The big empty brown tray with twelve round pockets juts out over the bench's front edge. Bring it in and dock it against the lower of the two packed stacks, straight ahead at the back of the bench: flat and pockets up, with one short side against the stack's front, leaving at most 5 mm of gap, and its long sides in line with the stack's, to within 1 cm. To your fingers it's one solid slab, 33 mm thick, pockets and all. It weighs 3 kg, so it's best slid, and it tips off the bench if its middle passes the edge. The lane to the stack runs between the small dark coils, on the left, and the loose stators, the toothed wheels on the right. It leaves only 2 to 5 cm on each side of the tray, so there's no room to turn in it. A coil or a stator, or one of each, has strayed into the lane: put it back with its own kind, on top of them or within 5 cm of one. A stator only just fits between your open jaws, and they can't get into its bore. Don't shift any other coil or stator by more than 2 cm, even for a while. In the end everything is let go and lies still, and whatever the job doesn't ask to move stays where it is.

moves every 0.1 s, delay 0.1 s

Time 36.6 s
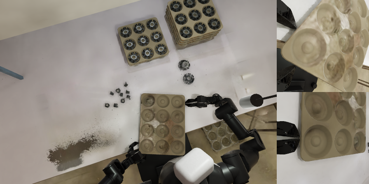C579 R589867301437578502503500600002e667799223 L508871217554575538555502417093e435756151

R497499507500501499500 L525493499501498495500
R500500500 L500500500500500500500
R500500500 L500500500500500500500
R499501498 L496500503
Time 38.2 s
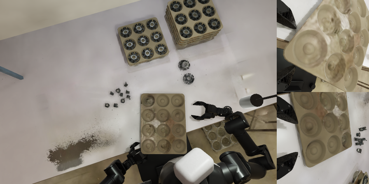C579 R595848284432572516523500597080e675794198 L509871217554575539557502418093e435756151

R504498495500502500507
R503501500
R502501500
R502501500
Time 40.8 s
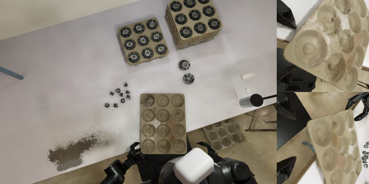C579 R597863214431566530539499592093e660755142 L509871217554575539557502418093e435756151

hold
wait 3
R494503500
R489506500
R491504501e510503508
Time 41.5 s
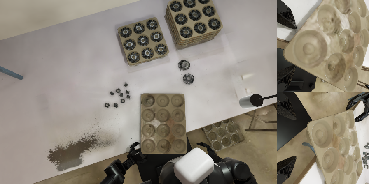C579 R595864214431566530539500592093e661756143 L509871217554575539557502418093e435756151

R490503502e513502510
R487505499
R489503501
R490503503
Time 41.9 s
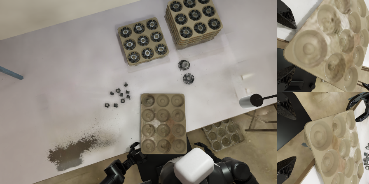C579 R592866214431566530540500592093e663757145 L509871217554575539557502418093e435756151

R488505503e505508506
R490503502e507505507
R489502502
R488505502
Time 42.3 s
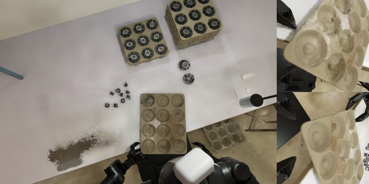C579 R589868214431566530540500592093e664760146 L509871217554575539557502418093e435756151

R490503503
R490503503
R489506504
R491503504e502508504
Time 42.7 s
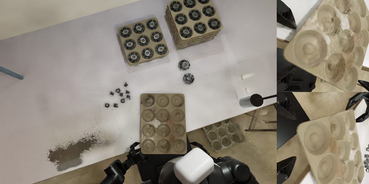C579 R585869214431566530539500592093e663763146 L509871217554575539557502418093e435756151

R491503505e503508505
R488504506
R491501509 L503499501
R497498510 L506498501499500499500
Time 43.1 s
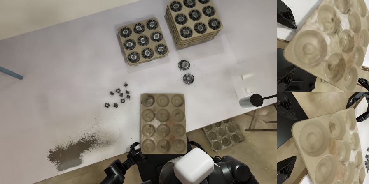C579 R582871216431566530540500592093e663766148 L509871217554575539557502418093e435756151

R501497511500498500500 L508498502
R502497513 L507498504500499499500
R503496518501498500500 L509497505
R503495520501498500500 L510497505500498499500
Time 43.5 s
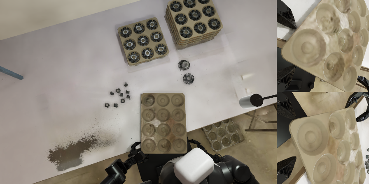C579 R582871218431567527538501593093e664768149 L511870218554575538557501418093e435758151

R501494517 L508497503
R501494517503498501500 L508498502500499499500
R502494518502497501500 L509499502500498499500
R501495516502498501500 L507499501
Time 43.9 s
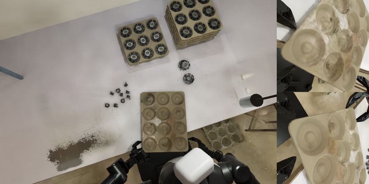C579 R584871222430567524535502594093e666770151 L513870220553574541560501420093e435760151

R502495517503499500500 L507499501
R503496519502498500500 L508500502499499499500
R502496517 L508500501
R502496518503499501500 L508500500499498499500
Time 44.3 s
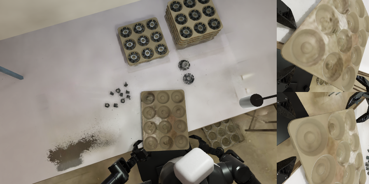C579 R586871226430568522532502595093e668772154 L515869222553574542561501421093e436762151

R503496519502498501500 L508500501
R503496517 L507500500
R503496518503499500500 L507500501499499500500
R503497518502498500500 L508500501499498500500
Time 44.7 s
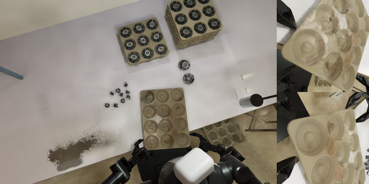C579 R587871229429567521529502596093e669774157 L517869224552574543563501423093e436764151

R502497517 L508500500
R502496517 L508500500499499499500
R503496518502498500500 L509500501499498499500
R502496516 L508500500
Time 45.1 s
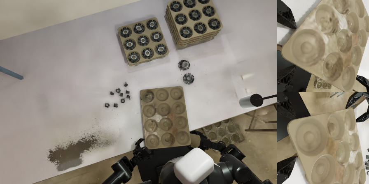C579 R589871233429568519527502596093e671776160 L518869225550574545566501425093e437766151

R502497517 L507500501
R502497518502498501500 L508501502499499499500
R502497517 L507500501
R502496517502499500500 L508500501499499499500
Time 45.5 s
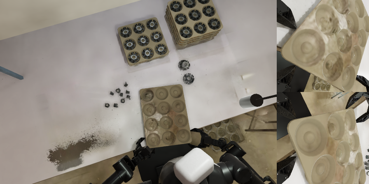C579 R590871237428568517524502597093e672778163 L520869227549574546567501426093e437769151

R502496518501498500500 L508500502499499499500
R502496517 L507500501
R501496517503499500500 L507500501500499499500
R501496518502498500500 L507501502
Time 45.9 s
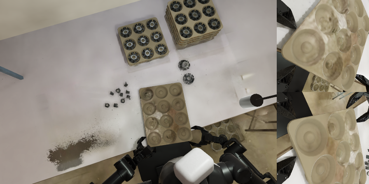C579 R592871241428568515522502598093e673780167 L522869229549573547569501428093e438772151

R502496522 L509500504499498499500
R502496523502498501500 L509500505
R501496517 L507500501
R501496517503499500500 L507500501499499499500
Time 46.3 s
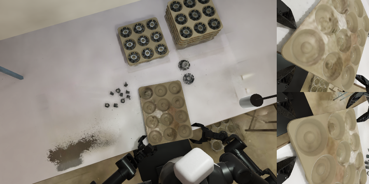C579 R593871245428568513519502598093e674782171 L524869232547573549571501429093e439775152

R501495519502498500500 L507501503
R500495517 L506500502
R500496517 L506500503500500499500
R499496517502499501500 L505501505499499499500
